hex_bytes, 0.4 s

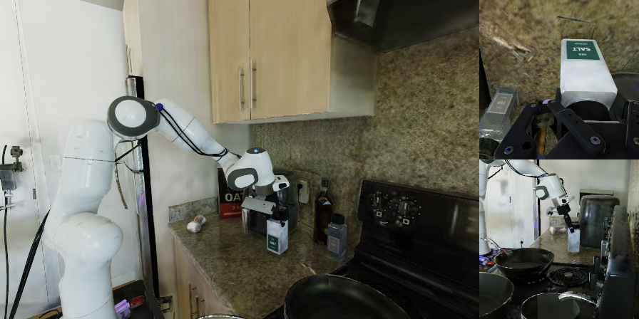R 147 388 817, 26 93 26, -74 2 67, 68. Camera 530, 0 14 99, 100 2 0

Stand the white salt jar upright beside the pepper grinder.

7F68017ED800800800ADA
